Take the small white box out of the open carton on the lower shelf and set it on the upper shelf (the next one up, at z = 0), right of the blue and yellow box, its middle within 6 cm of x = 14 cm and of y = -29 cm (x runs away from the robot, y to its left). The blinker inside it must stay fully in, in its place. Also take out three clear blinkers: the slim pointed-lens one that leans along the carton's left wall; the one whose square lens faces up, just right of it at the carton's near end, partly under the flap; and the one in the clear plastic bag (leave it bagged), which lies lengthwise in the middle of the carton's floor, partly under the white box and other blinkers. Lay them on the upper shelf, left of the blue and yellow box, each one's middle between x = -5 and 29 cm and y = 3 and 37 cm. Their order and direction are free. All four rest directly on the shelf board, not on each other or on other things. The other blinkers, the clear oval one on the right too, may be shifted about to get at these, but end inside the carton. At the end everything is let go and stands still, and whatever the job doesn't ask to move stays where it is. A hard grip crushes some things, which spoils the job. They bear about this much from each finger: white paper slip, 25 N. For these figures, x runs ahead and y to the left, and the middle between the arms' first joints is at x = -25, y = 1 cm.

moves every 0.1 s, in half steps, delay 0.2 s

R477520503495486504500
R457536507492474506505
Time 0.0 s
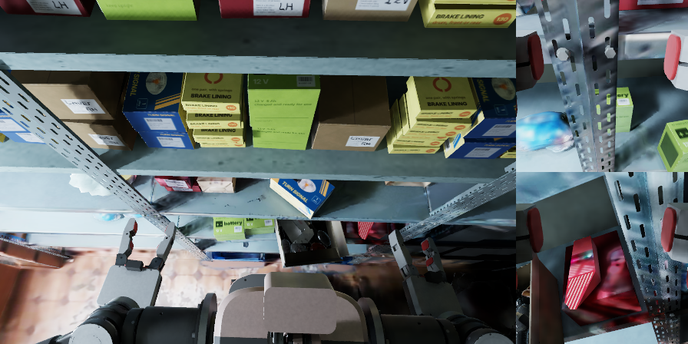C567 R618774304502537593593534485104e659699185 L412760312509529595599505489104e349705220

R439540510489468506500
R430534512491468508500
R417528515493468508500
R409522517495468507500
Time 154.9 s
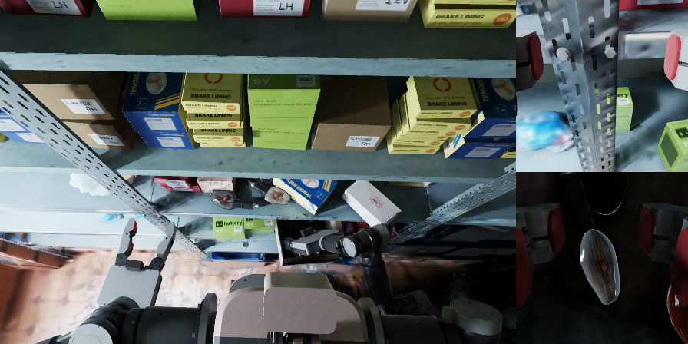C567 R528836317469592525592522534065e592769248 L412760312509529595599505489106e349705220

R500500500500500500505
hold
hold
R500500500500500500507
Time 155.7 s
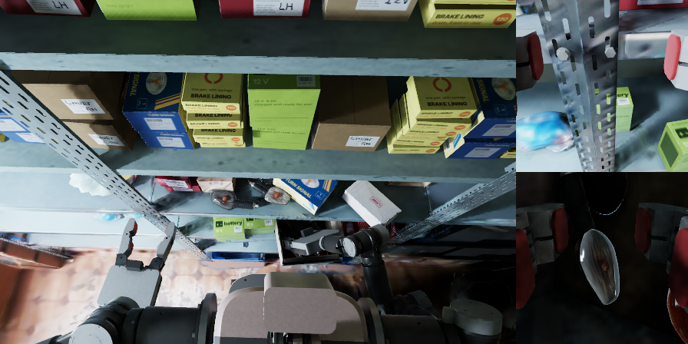C567 R528836317469592525592522534071e592769248 L412760312509529595599505489106e349705220

hold
R500500500500500500506
hold
hold
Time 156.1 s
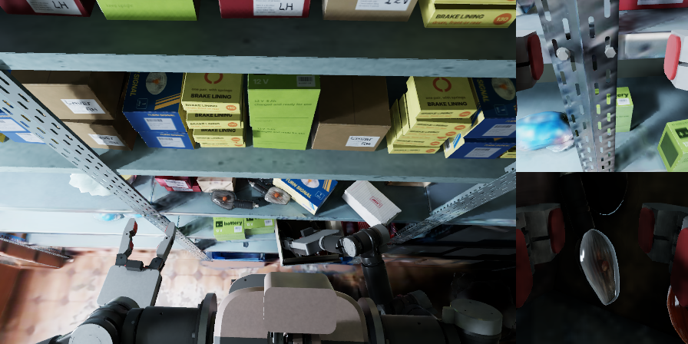C567 R528836317469592525592522534071e592769248 L412760312509529595599505489106e349705220

hold
hold
hold
hold
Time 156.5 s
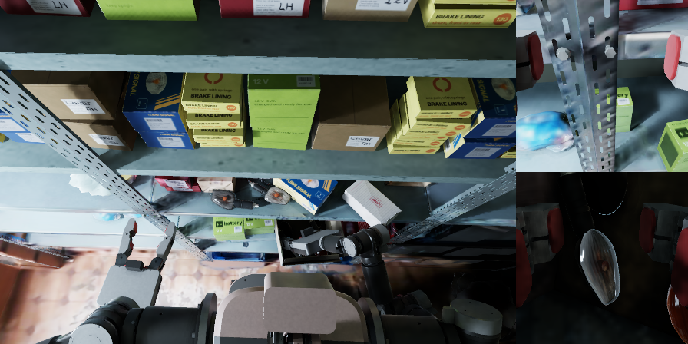C567 R528836317469592525592522534067e592769248 L412760312509529595599505489106e349705220

R500500500500500500507
hold
hold
R500500500500500500506
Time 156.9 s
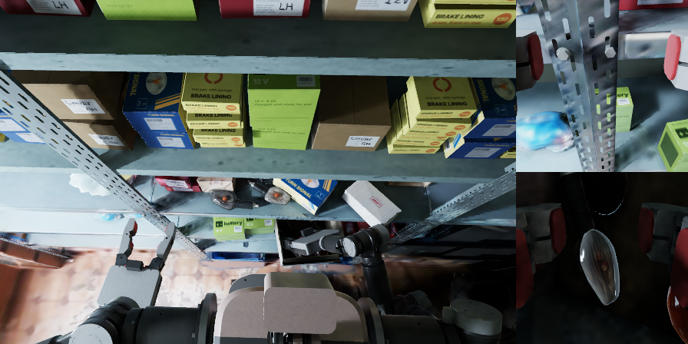C567 R528836317469592525592522534064e592769248 L412760312509529595599505489106e349705220

hold
hold
hold
R500500500500500500507
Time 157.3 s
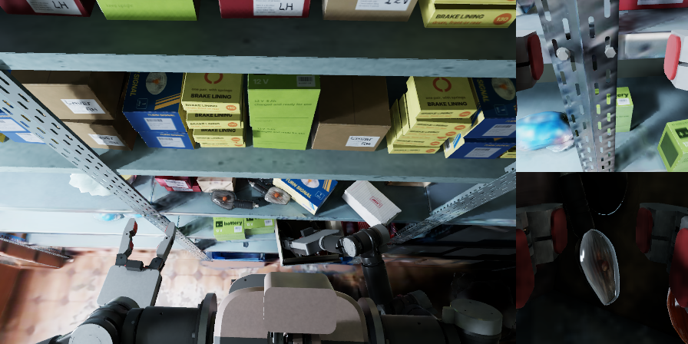C567 R528836317469592525592522534068e592769248 L412760312509529595599505489106e349705220

hold
hold
R500500500500500500506
R500502500
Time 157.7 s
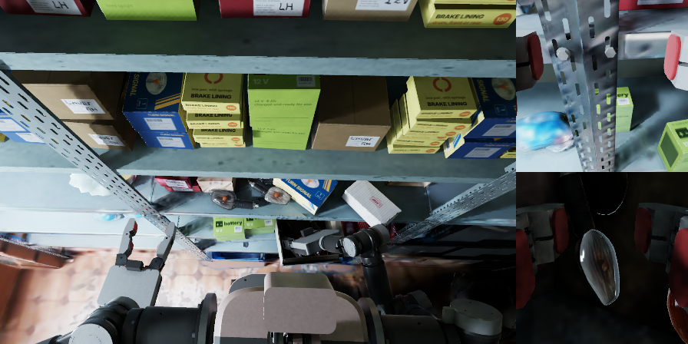C567 R528836317469592525592522534070e592769248 L412760312509529595599505489106e349705220

R500504497
R502504499
R500506500
R499506498
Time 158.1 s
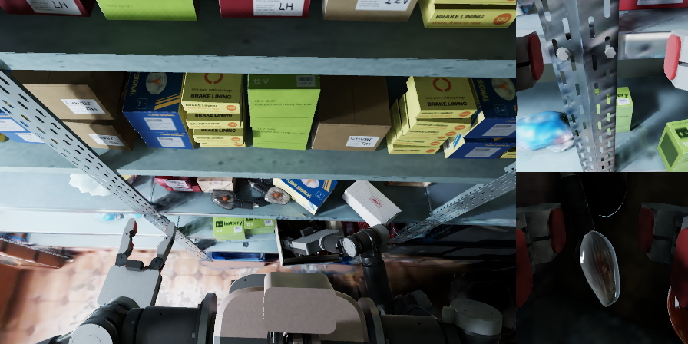C567 R528836318469592525592522534071e592769248 L412760312509529595599505489106e349705220

R499504498
R499504498499500498505
R499504498
R500504497
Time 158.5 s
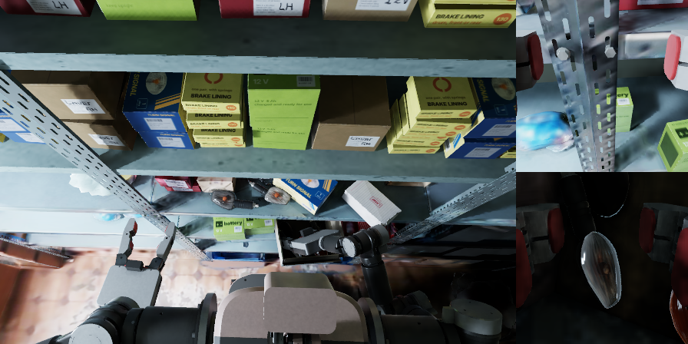C567 R528837317469592524592522533067e592769248 L412760312509529595599505489106e349705220

R499504498500500500505
R500504500
R500504500
R499506498
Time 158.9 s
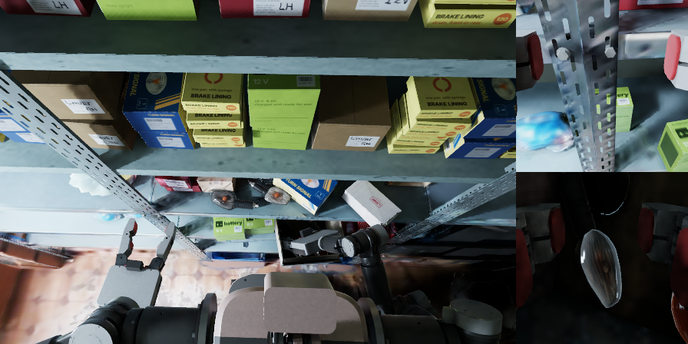C567 R528838317469592524592522533064e591769248 L412760312509529595599505489106e349705220

R499506498497500500506
R502504499
R500502500
R500504500500500500506
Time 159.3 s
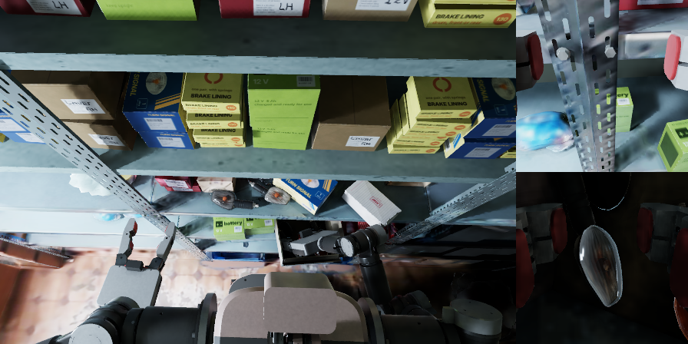C567 R528840316469592523592522533062e591769248 L412760312509529595599505489106e349705220

R500506500
R500506500
R500504500
R500504500499500498500
